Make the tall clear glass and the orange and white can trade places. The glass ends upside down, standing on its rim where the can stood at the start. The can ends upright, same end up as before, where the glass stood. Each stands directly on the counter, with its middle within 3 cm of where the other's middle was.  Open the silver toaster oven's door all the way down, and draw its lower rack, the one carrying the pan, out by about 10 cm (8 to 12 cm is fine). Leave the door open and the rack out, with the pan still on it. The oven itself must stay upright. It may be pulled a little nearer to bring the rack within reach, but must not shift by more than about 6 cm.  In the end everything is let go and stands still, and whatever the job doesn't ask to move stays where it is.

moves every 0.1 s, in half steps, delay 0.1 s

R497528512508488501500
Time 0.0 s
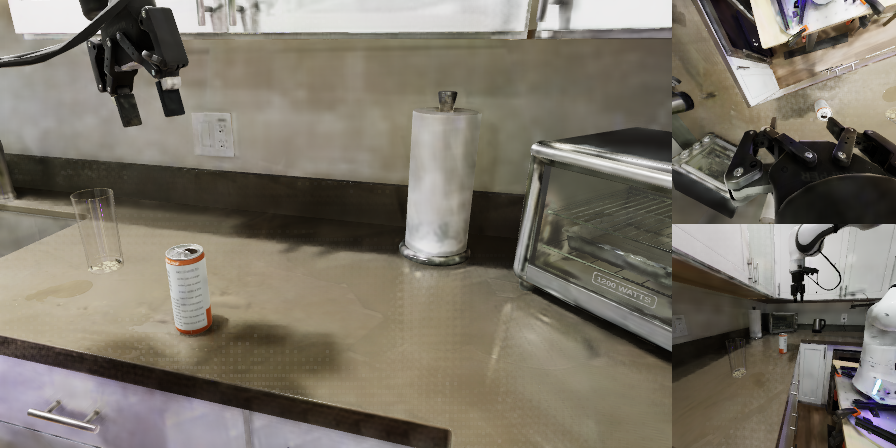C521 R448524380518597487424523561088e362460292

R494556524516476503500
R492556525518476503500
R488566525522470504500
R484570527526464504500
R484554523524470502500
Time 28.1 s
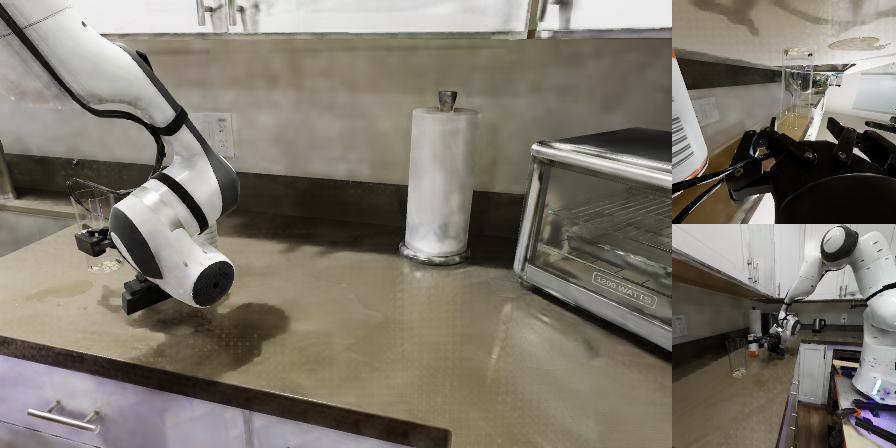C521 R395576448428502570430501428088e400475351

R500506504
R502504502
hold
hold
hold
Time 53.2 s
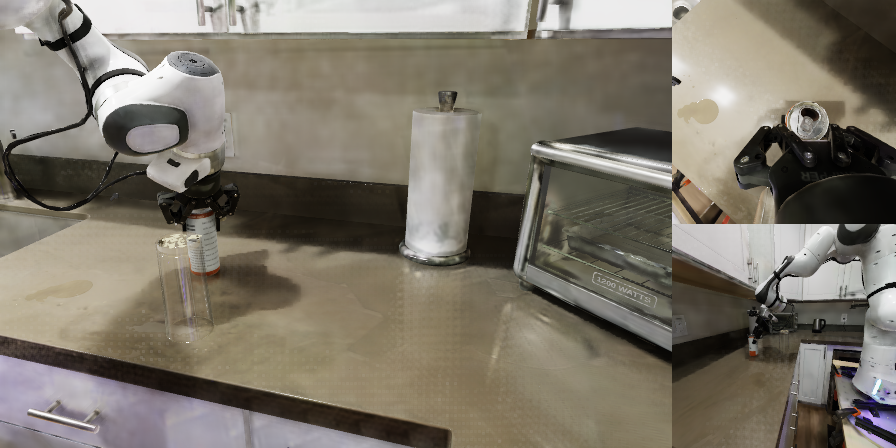C521 R434585457482588543592500539058e393468343

R500500502500500500460
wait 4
R488464503
R476426504
R448418506500496500490
R426420501498494500490
R427442495496494502490
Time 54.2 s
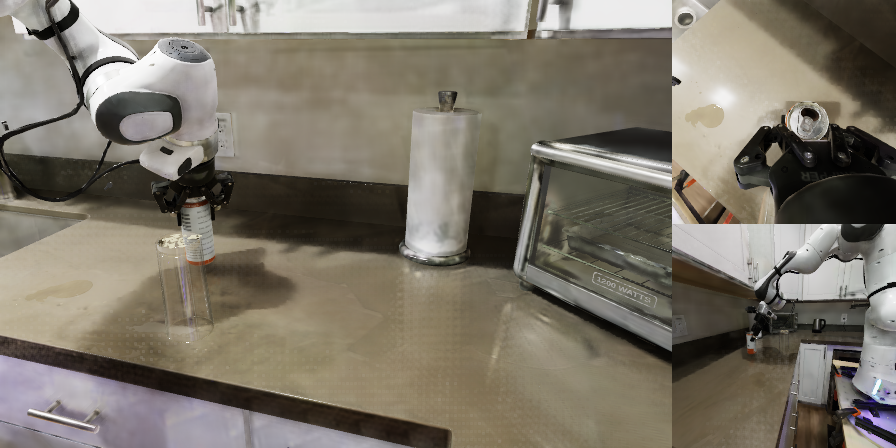C521 R430579459482588545592499540058e391467341

R419470489494492500490
R417488488494492500490
R411496488494490500490
R407498490494490500490
R407496494496490498490
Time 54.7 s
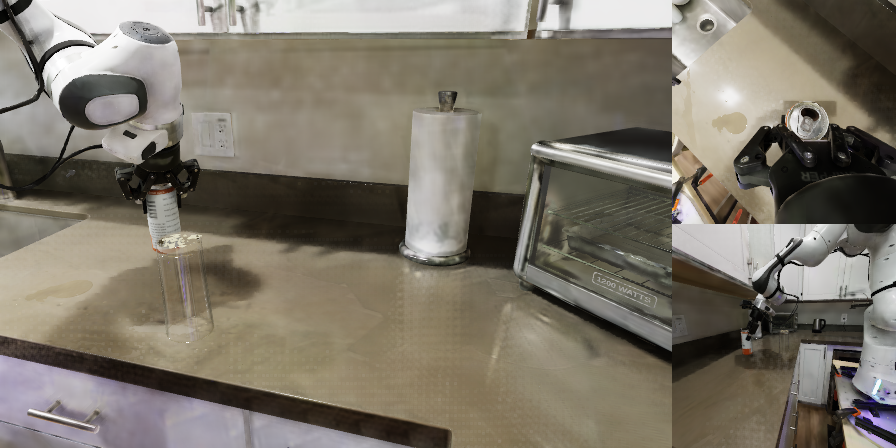C521 R414574460478588543589500545058e385464337

R410494496498492498490
R412494500500492496490
R414496500500492496490
R420496501500494496490
R432508501
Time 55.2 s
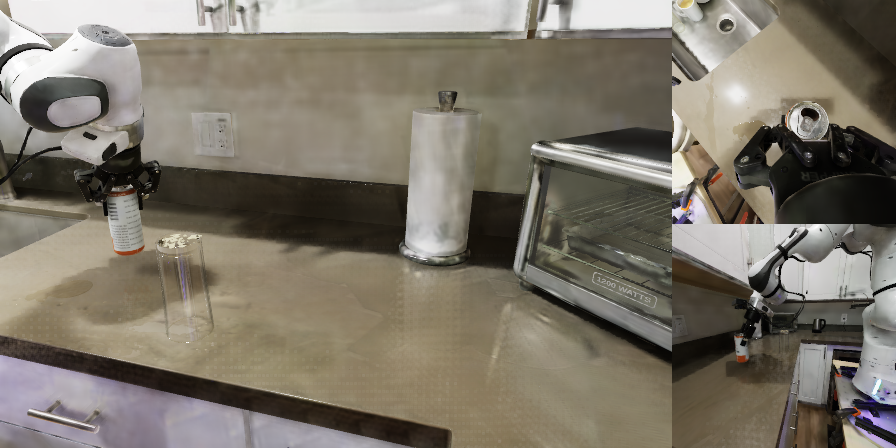C521 R395576461474588540585501552058e381463336

R448516500500498498490
R462520499
R478516501
R488518507
R493520511
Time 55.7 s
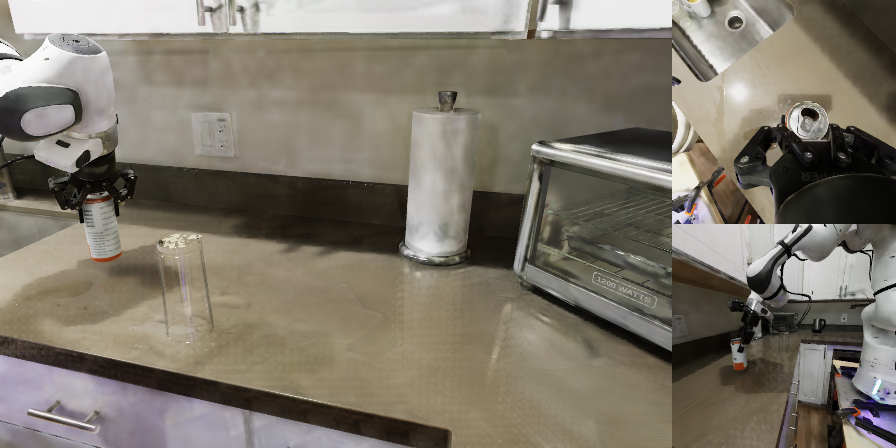C521 R384579460474589539584500555058e379463336

R495522510
R495522512
R497520512
R497514512
R499514512
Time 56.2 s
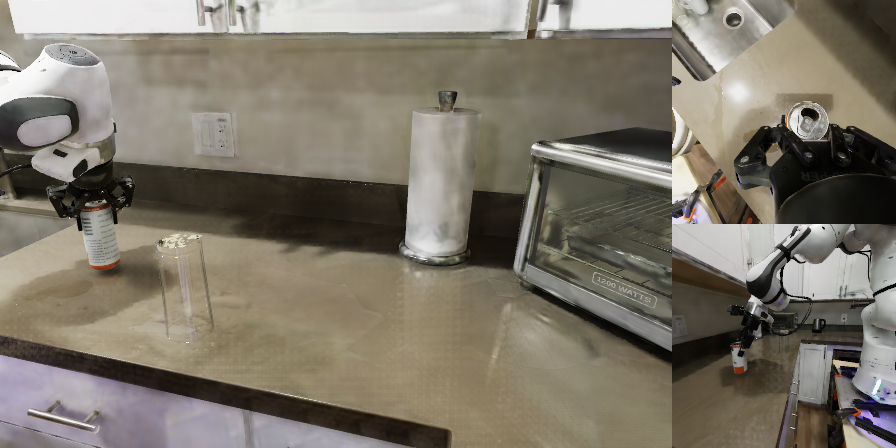C521 R383583459475589539584501554058e379464338

R499514512
R501512512
R501508512
R501504512
R501502512
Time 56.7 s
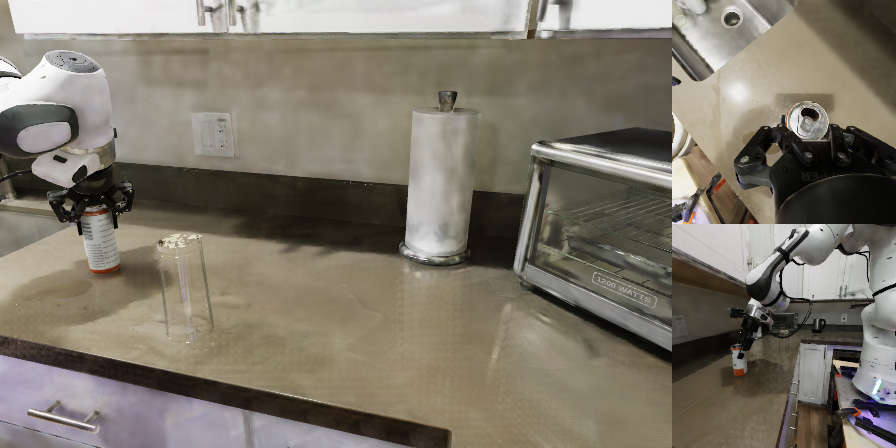C521 R383585459475589539585501553058e380465340

R501502512
R501502510
R501502508
R501502508
R500502506
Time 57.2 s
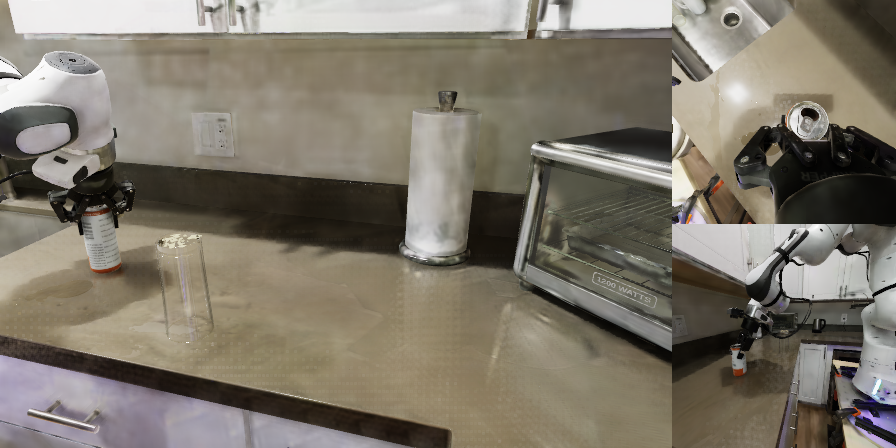C521 R383585460475588540585500553058e380465340

R500502506
hold
hold
hold
hold
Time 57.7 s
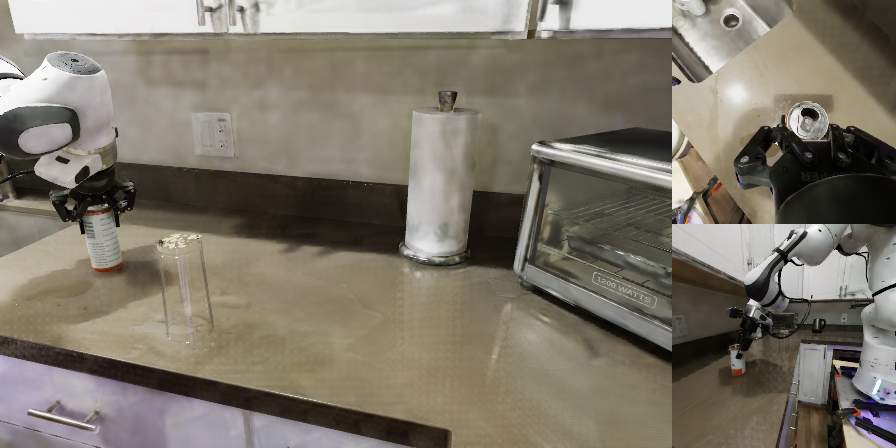C521 R383585461475588540585500553058e380465341

hold
R500502496498498500530
R500500496498498500530
R500500496498498500530
R500500496500498500523
R515460479500498498513
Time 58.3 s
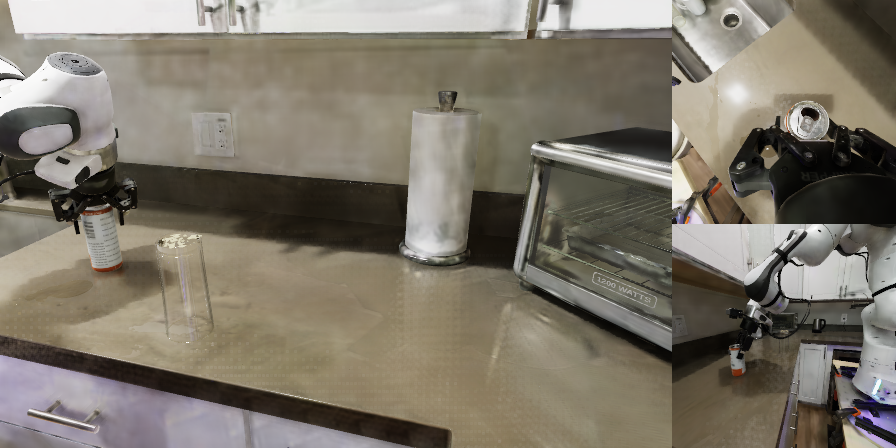C521 R383585461475588540584500554079e380465340

R528422464
R549390451500500496500
R566370437500500494500
R585372430501502490500
R595384427501504486500
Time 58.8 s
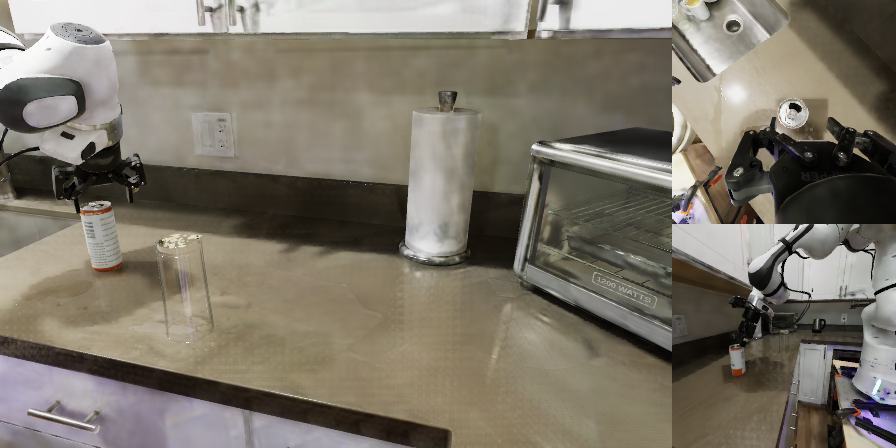C521 R390572459475587542584497555088e378462333

R603402427501506482500
R607416429501506482500
R602438431499506482460
R596454433499506482460
R588466438499504484463
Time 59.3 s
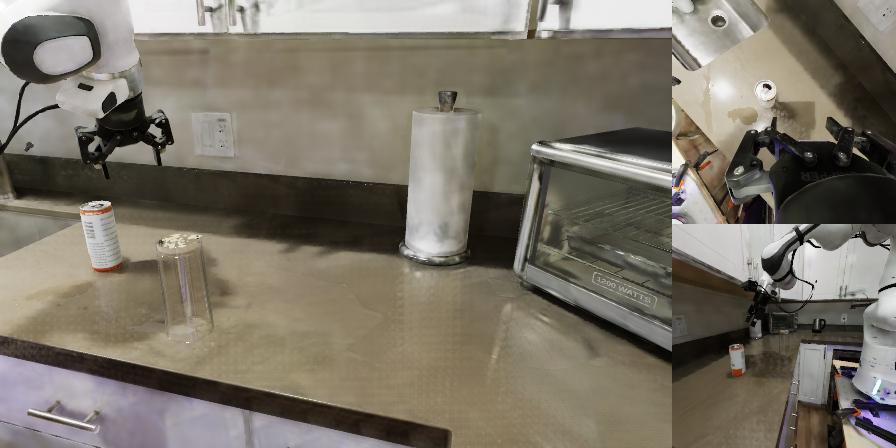C521 R410554452486588546585487552081e376459320

R586476440501502484473
R586480440501502482483
R590482440501502482493
R565486449501502486500
R565486451503502484500
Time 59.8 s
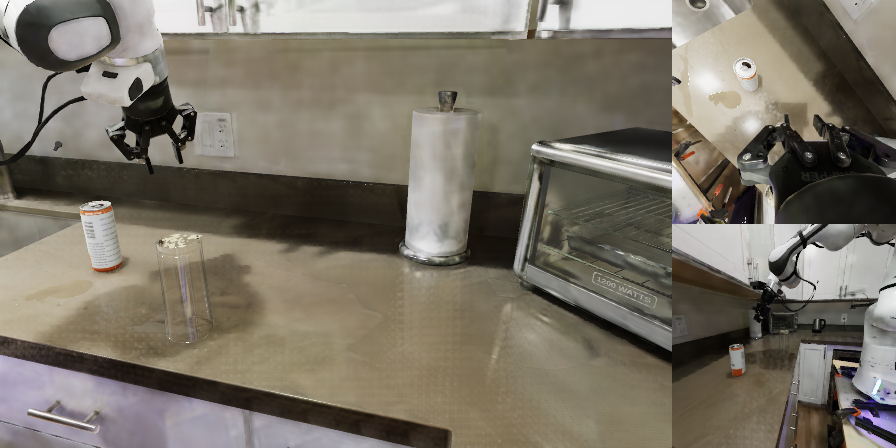C521 R426550446494588548584478550048e375458316

R571486453503502482500
R585484448505504480500
R565488455503504484500
R567486455503504484500
R571484455503502482500
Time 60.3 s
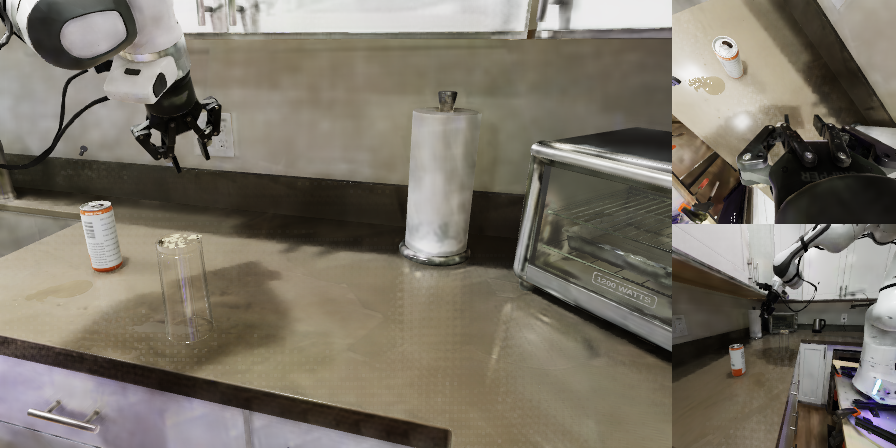C521 R439548441501586550583471548048e376458314

R585482450505504480500
R565486455503502484500
R567486455503504484500
R571486455503504482500
R583482452505504480500
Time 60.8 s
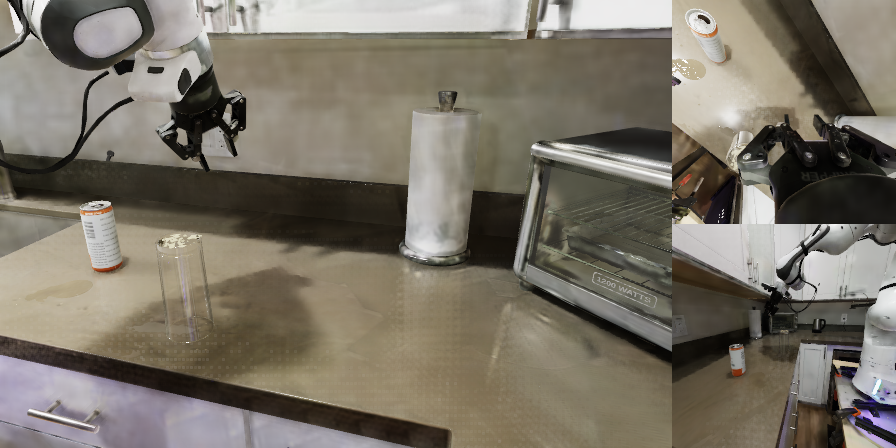C521 R453545436509585553581463546048e377458314

R563488458503502484500
R565488459503502484500
R570488461503502484500
R583486458505504482500
R566490465503504488500
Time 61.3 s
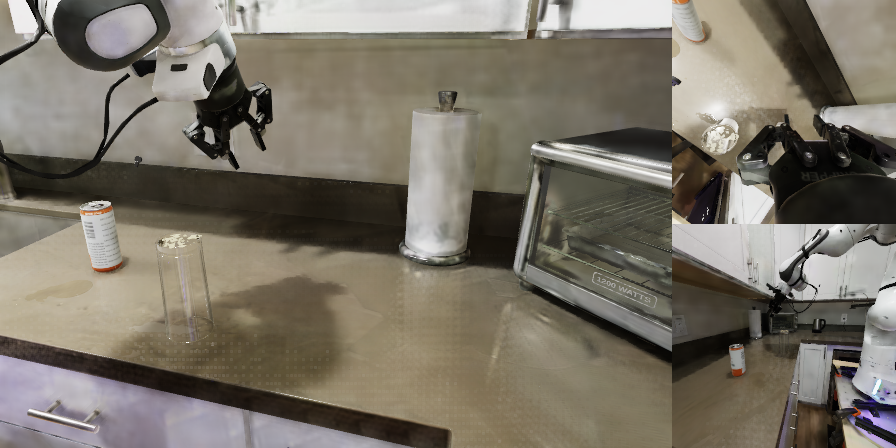C521 R467542430518582555577454544048e378458313

R570490467505504488500
R574488471507504485500
R588484470507504483500
R571488477505504488500
R575488479505504488500
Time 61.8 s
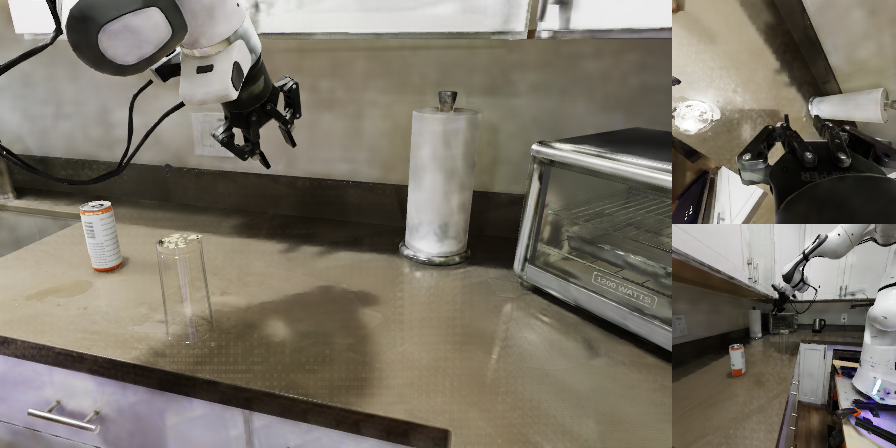C521 R479540424525579556574447542048e379458313

R581484478505504486500
R592482474507504483500
R575486479505504488500
R577486477505504488500
R583484476505504486500
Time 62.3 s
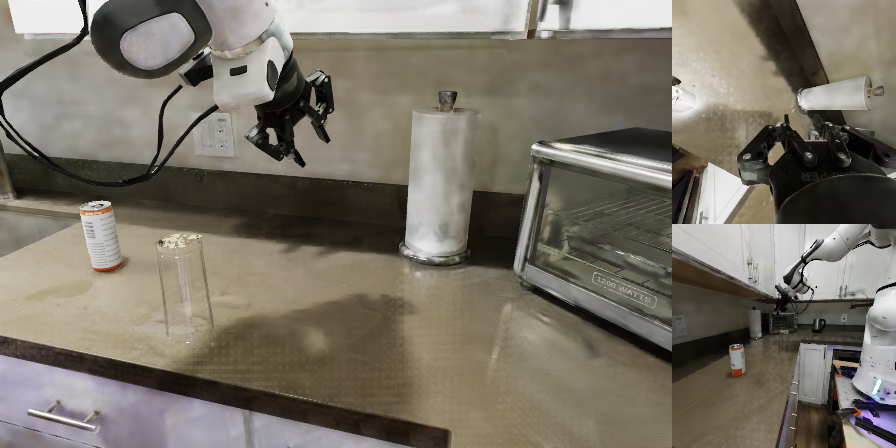C521 R493538419532575558570440539048e383459316

R594482472507504483500
R575486477505504486500
R579488477503504486500
R583484476505504486500
R594482472505504484500
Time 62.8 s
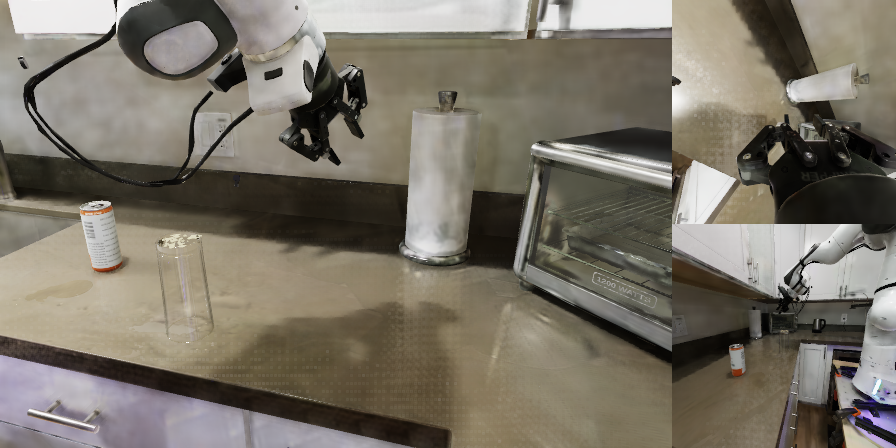C521 R506536415538570560565433536048e387460318

R577486477505504486500
R582486474503504486500
R587484476505504484500
R598480471505506482500
R579484477503506486500
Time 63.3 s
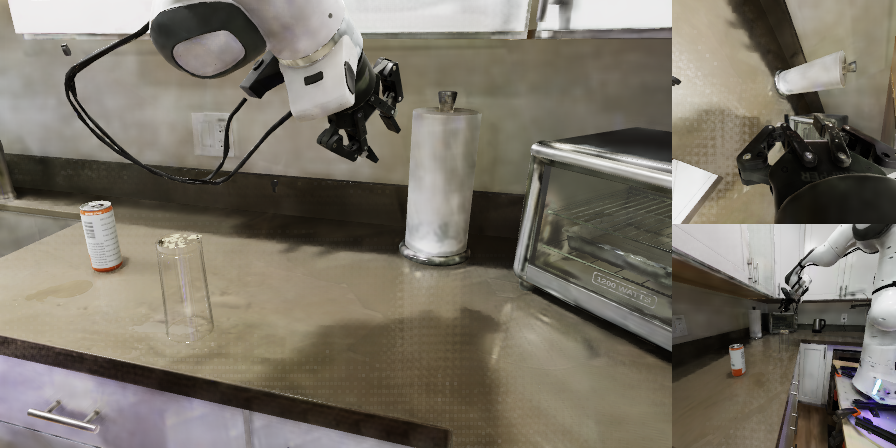C521 R518533411544565562560428534048e391461322

R582484474503506486500
R586484474505504486500
R598480469507504483500
R578484475505504488500
R581488478503504488500
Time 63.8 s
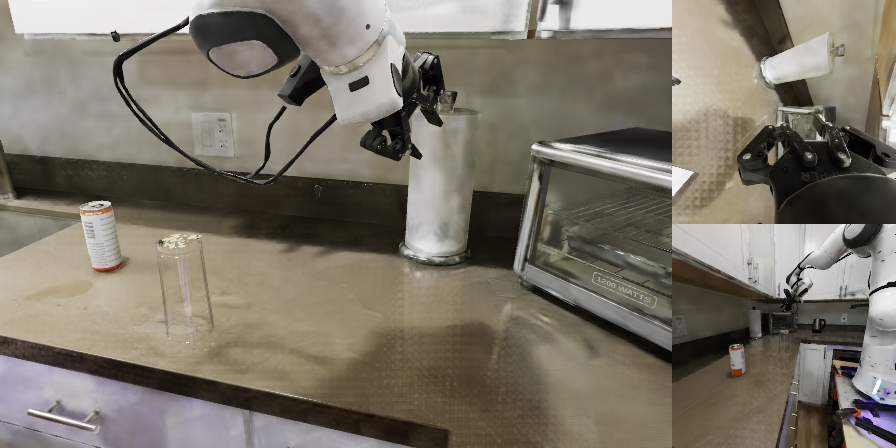C521 R532531406551559563554422530048e397463326

R585488484505502488500
R595488484505502488500
R605494489505502488500
R610498495505500490500
R606502503505500490500
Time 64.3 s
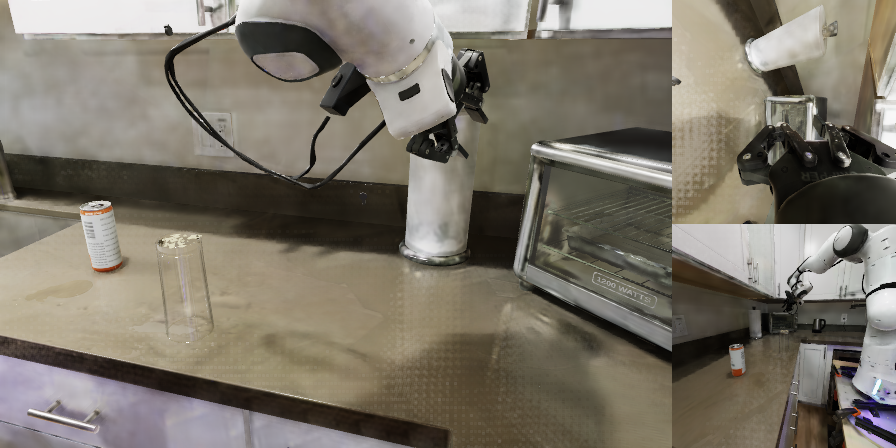C521 R548530402557553563548417527048e406468331

R584502504504500494500
R575502507504500494500
R565500510
R559496510504500496500
R553496506
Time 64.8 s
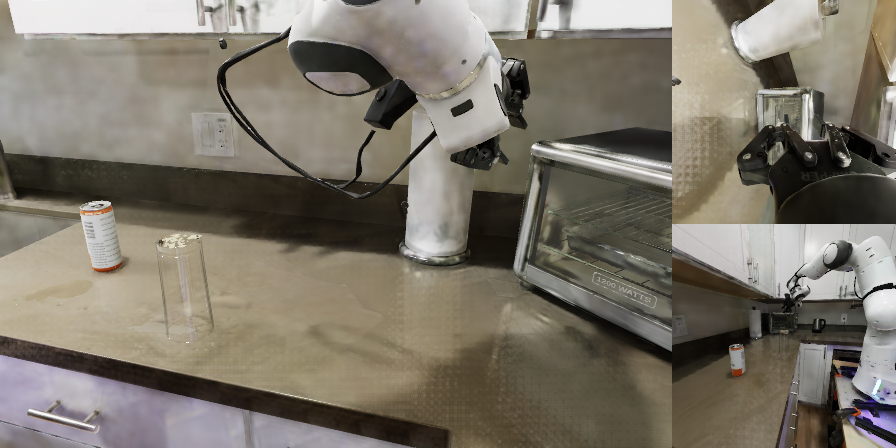C521 R559532404558551563546415527048e414474335

R546496505
R540496501
R536494502506500498500
R532494500
R532494500
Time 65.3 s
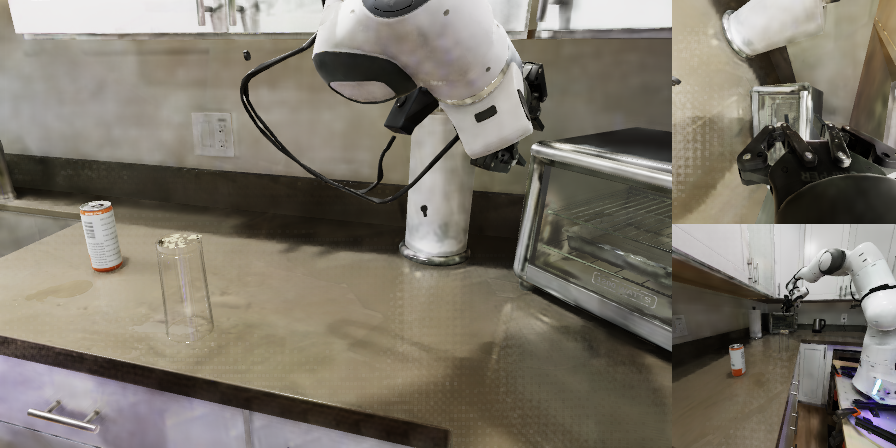C521 R565533405559550563544414526048e418478338

R530494500
R524492498
R518492497
R512492497
R510490495
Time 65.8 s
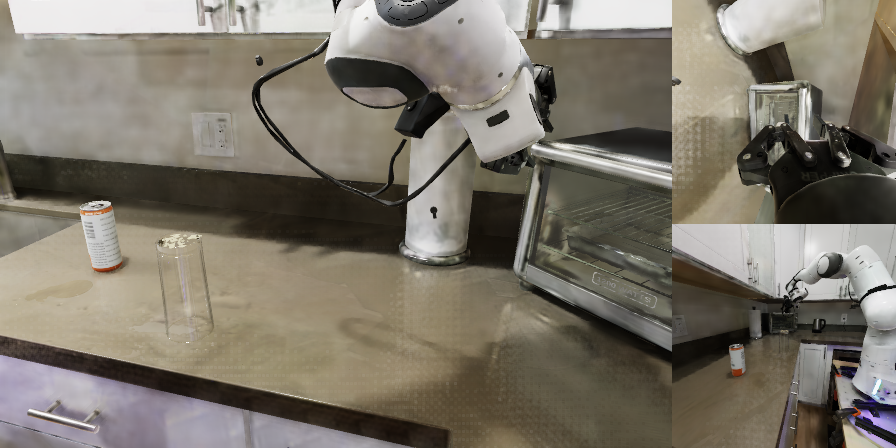C521 R568533405560549563543414526048e421480339

R508490495
R508490495
R506492496
R504496498
hold
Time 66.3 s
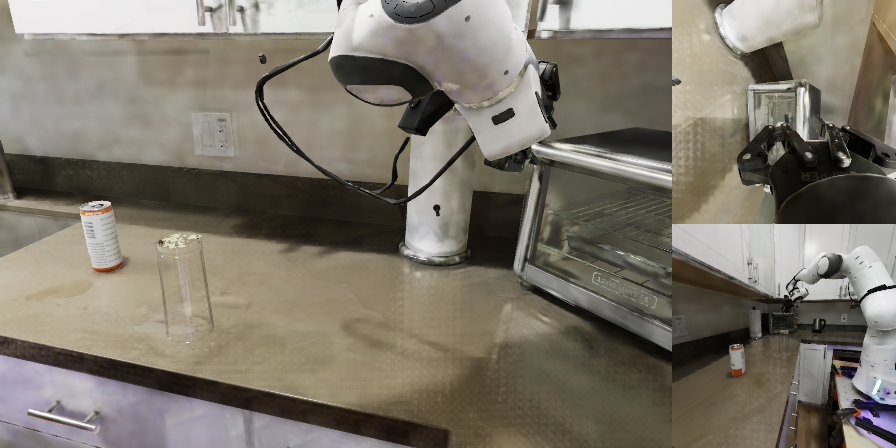C521 R569532405560548564543413525048e421481339

hold
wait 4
R521510517
R544520535
R557528542500498500500
R563534546
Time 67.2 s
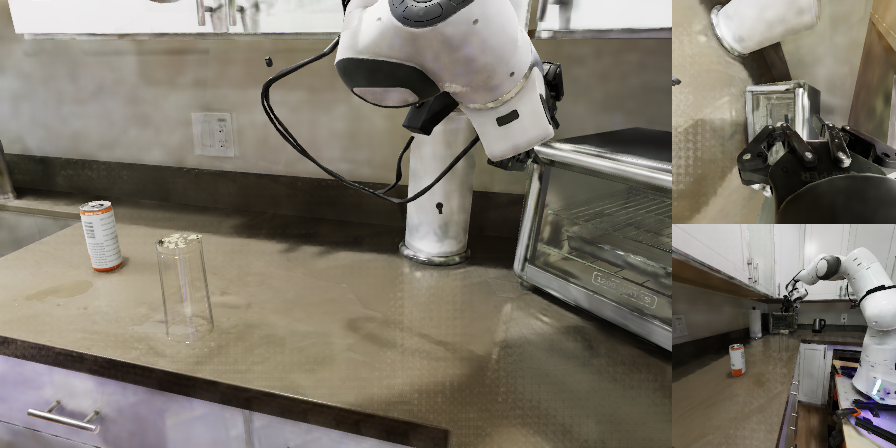C521 R572533409559548565544413523048e424484340

R563534540
R558528534496498498500
R550520529
R542514523
R535512518
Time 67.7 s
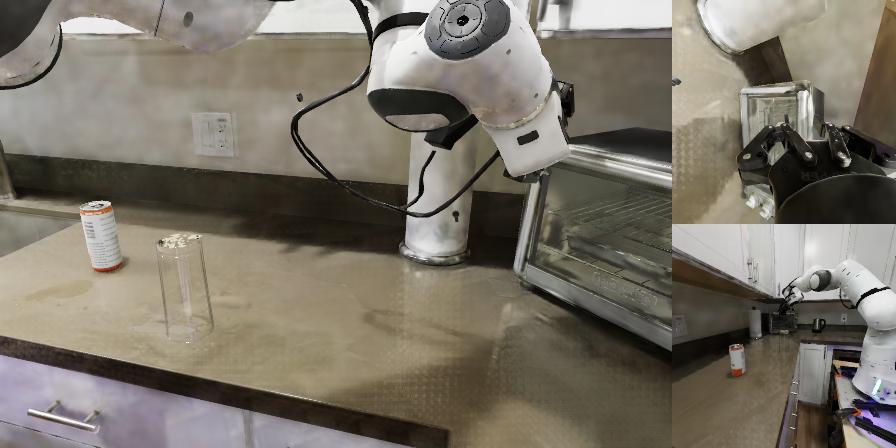C521 R579539415558548566544413524048e431494345

R529510514
R525508510
R523508508
R521508509
R521508509
